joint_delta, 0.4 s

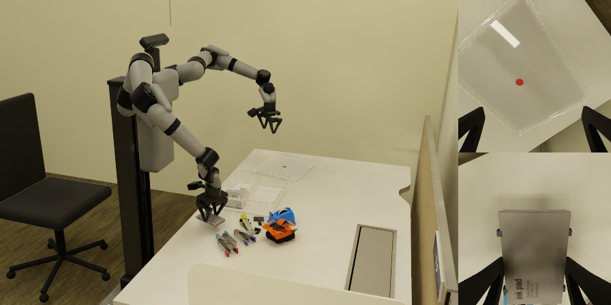R joints -67 51 -96 -80 -37 -37 -36, 341 -253 53, -11 6 -99, 34 94 1, 55. L joints -18 97 -19 -110 -16 -41 -64, 362 413 196, 0 0 -100, -71 70 0, 89. Camera 943 -1638 850, -34 88 -34, 93 36 0

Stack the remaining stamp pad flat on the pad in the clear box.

R431540490454547470459489
